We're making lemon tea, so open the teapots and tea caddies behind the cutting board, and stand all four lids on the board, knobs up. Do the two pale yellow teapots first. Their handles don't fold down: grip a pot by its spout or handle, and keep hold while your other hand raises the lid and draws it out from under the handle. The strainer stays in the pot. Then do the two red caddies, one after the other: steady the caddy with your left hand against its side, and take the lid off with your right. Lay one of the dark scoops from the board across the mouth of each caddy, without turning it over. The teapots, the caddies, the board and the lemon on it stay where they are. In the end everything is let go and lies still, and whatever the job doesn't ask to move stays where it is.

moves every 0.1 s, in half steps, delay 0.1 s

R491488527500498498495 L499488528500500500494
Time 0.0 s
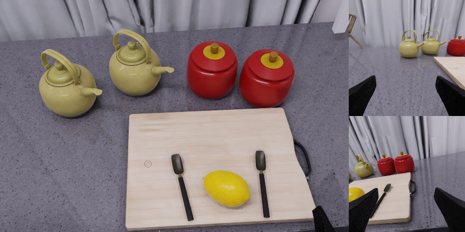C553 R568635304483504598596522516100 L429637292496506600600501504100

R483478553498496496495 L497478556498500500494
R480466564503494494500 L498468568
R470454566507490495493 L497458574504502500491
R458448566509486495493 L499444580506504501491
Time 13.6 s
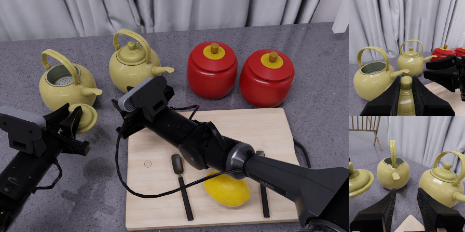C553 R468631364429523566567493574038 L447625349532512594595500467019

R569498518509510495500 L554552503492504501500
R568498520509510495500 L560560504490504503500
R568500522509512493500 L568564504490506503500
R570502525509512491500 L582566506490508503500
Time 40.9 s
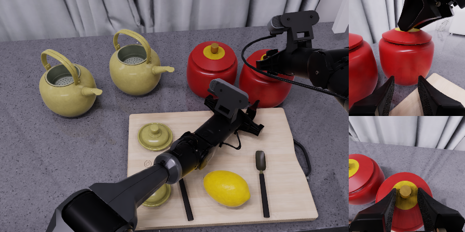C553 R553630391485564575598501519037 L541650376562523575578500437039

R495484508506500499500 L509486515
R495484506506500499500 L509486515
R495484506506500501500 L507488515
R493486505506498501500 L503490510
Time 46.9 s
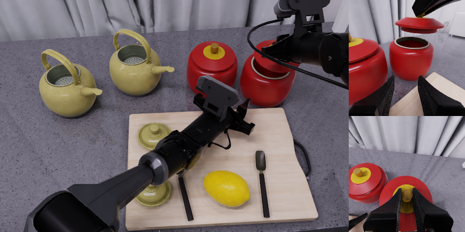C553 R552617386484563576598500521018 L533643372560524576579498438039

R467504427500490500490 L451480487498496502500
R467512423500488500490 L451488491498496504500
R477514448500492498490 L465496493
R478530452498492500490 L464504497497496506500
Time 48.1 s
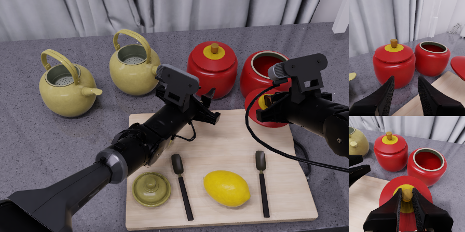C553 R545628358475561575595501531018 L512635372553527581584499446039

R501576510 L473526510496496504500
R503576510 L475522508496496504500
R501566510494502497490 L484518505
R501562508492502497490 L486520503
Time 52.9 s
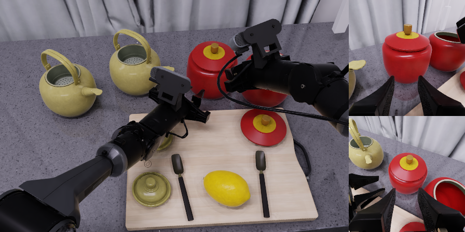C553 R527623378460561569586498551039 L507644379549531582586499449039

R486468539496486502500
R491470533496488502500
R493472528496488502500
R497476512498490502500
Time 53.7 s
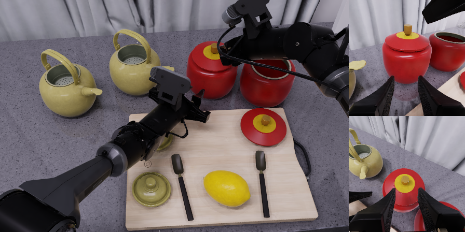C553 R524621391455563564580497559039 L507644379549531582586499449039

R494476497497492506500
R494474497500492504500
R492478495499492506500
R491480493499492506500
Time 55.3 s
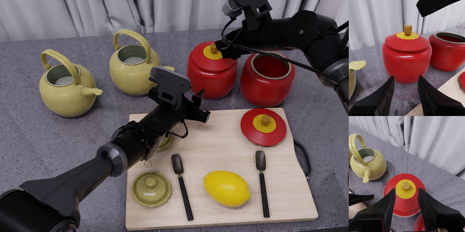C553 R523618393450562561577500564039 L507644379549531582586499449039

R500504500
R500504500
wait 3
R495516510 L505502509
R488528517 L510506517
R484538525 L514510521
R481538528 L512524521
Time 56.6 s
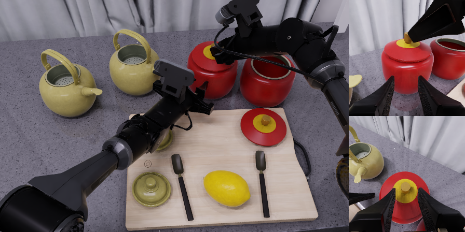C553 R521626396450563559577501564039 L510642383549528583586499449039

R484506519 L506522505
R484506517 L506522505
R487502513 L507524507
R489498509 L507524507
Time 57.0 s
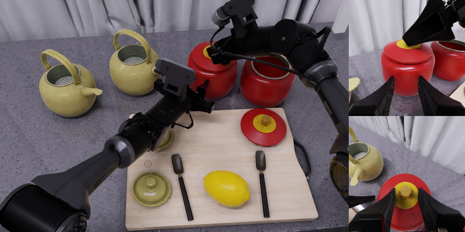C553 R519628398450563559576501565039 L510642385549528583586499450039

R493496507 L506524505496502504500
R495494506 L504522502
R495494506 L504522500
R496494504 L502522500494500501500
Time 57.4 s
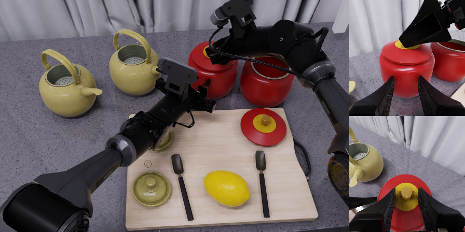C553 R518628399449562560576500565039 L511642385549528582586500449039

R498498502 L500522500494500501500
R500500502 L500520500
L500520500
L500514500
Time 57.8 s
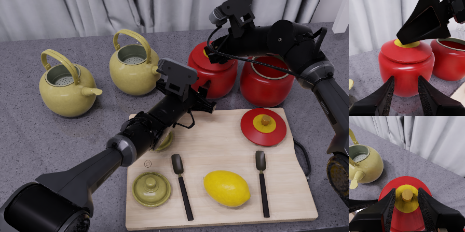C553 R518628399450562560577500564039 L511644385549529582586499449039

L498508500
hold
hold
hold
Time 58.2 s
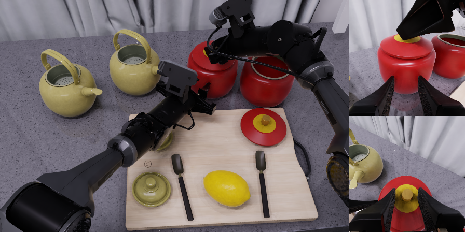C553 R518628399450562560577500564039 L511645385549530582586499449039

hold
R500498500500500500492
R500500500500500500492
R500500500500500500485
R500500500500500500485
R500500500500500500485
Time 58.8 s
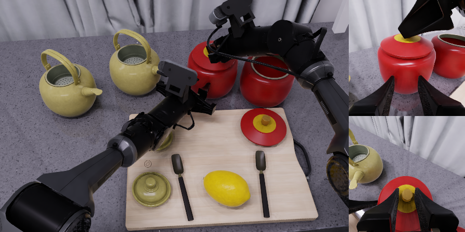C553 R518628399450562560577500564024 L511645385549530582586499449039

R500500500500500500488
R500500500500500500489
R500500500500500500493
R500500500500500500493
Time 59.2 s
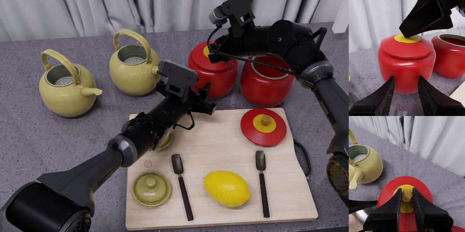C553 R518628399450562560577500564018 L511645385549530582586499449039

R500492500500500500493 L500500502
R500486498 L502498502
R500474498
R500464496
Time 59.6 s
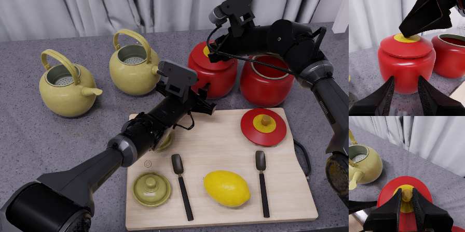C553 R518628399450563560577500564018 L511645385549530582586499449039

R500464496
R500458496
R500458496
R500458496
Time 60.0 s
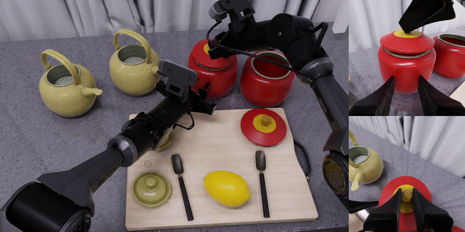C553 R518625399450564559577500564018 L511645385549531582586499449039

R500460496
R500460496
R500460496
R500466496
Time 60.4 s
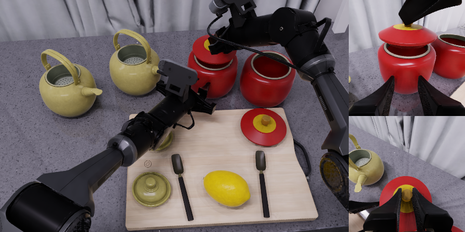C553 R518622399450564559577500564018 L511645385549531582586499449039

R500472496
R500476496
R500476498
R500476498
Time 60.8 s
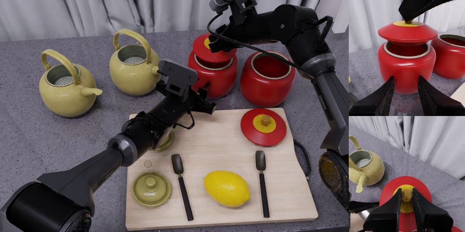C553 R518621399450564559577500564018 L511645385549530582586499449039

R500476498
R500478498
R500482498
R500486498
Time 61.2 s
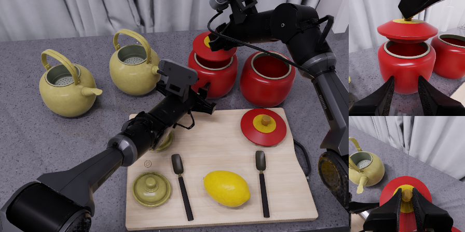C553 R518620399450563559577500564018 L511645385549530582586499449039

R500490498
R500492498
R500494498
hold
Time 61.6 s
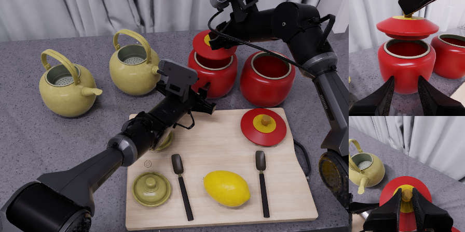C553 R518619399450563560577500564018 L511645385549530582586499449039

hold
hold
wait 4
L493498489
L484496476
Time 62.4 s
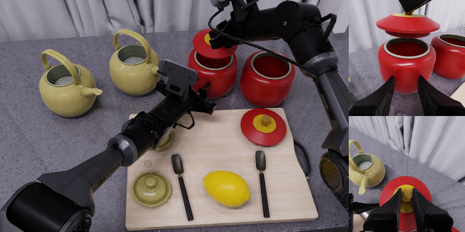C553 R518618399450562560577500564018 L511645385549530582586499449039

L470486459
L458472450500498500500
R499498472 L449456447502496498500
R497492442500502500490 L445452447502494498500
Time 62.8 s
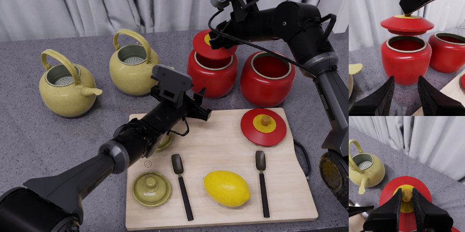C553 R518619398450563559577500564018 L507642378549530582586499449039

R496486437 L452462455
R490482433506502503490 L450470455500494500500
R488488429506504503490 L444474453500494500500
R489500423 L437474446500492502500
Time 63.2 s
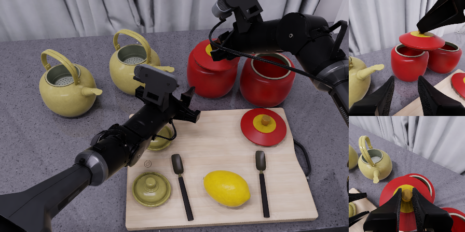C553 R518617387451563560578501563018 L500634372548528583587498451039

R494506451 L455486464
R496520461500504498490 L449496469498492502500
R496534461 L437506468496490502500
R492546451498506498490 L421510463496488502500
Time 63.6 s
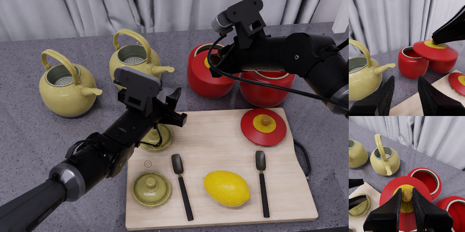C553 R517615375451562562579501562018 L492628365545526586589499454039

R493540465 L436512472498490502500
R493540471 L436514472498490502500
R494542475502504498490 L430518471496488502500
R495550471 L419522466496484502500
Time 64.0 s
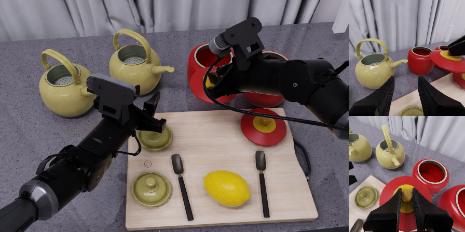C553 R516620366452562562580501560018 L479625359539524589592499460039

R494546481 L438524476496488502500
R493546487500502496490 L438526476496488502500
R493548489 L430526473494486501500
R495554488500504496490 L421528469494482503500
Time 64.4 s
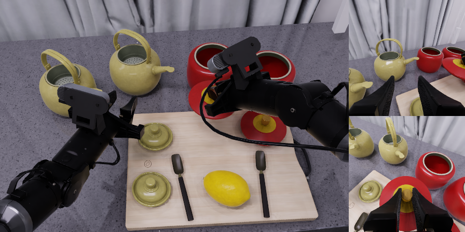C553 R515624360452561563580502559018 L470623355533523592594498466039

R495548493 L440528476494486503500
R494548495 L440530476494486503500
R494550495 L432532474492484501500
R495550493 L428532473492484501500
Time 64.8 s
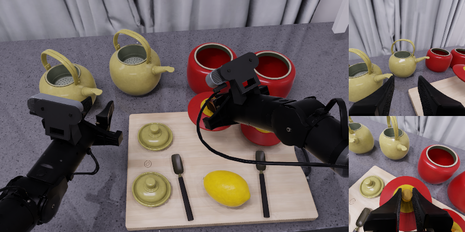C553 R514629356453561564582502558018 L457621349524521595597499475039

R495554493 L426532471492482501500
R493556491501500494490 L424532471490480501500
R494546497 L448538479490486503500
R494546499 L450542481488486503500
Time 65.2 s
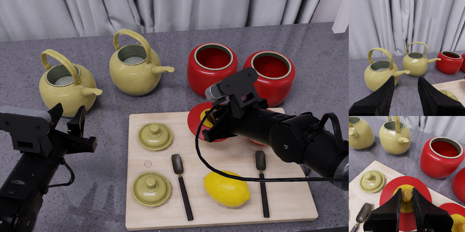C553 R514635353454562564582503557018 L445618344515517597599498485039

R494548499 L446546481486484503500
R494552501 L442546481486482503500
R494552503501500494490 L444546481486484503500
R493550507 L451548483484486503500
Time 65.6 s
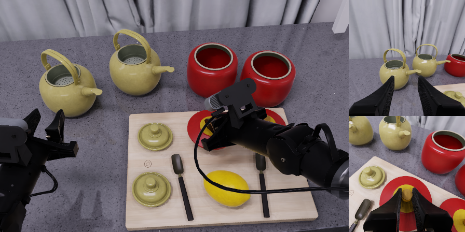C553 R514638351454561564583503556018 L438616340507516598600498493039

R493550509501498494490 L457548486484488503500
R493546511501496494490 L472552495484492503500
R493548511499496492490 L476552498484492503500
R493548511499496492490 L478554498484494503500
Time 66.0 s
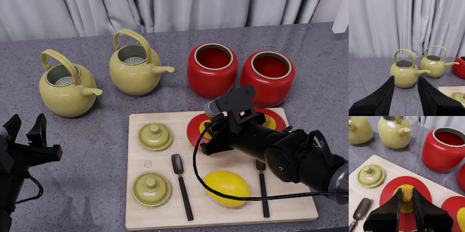C553 R514640351455560565583503555018 L431615337500515599600498500039

R493546511499496492490 L480554500484494501500
R493542509499496492490 L482554502482494500500
R495538510499498494490 L486554503482496500500
R495536510499498494490 L484554503482496502500
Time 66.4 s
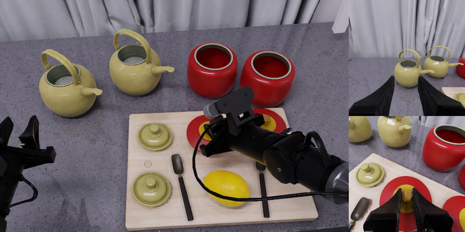C553 R514642351455561565583503556018 L428615335497515599600498503039

R493534509499496494490 L484554503482494500500
R493534509499496492490 L484554501482494500500
R495528508499496494490 L488554503482496500500
R497516506 L491556505482498500500
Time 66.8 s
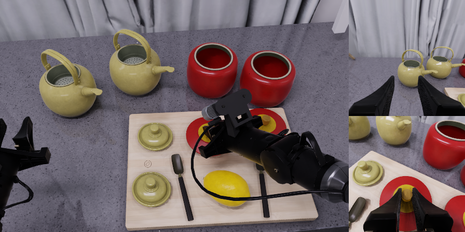C553 R514645352455562564583502556018 L426614334494515599600499506039

R498506504 L495556510482500500500
R500504500 L497558510482500500500
R500504500 L499558510482500500500
R500504500 L499558510482500500500
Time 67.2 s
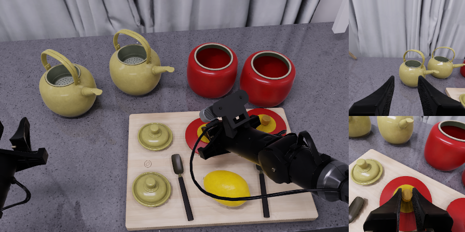C553 R513646352455562565582500557018 L425615334494515599600499507039

L499550510484500501500
L499536508490500499500
R502504498 L500518504
R502504498 L500506502
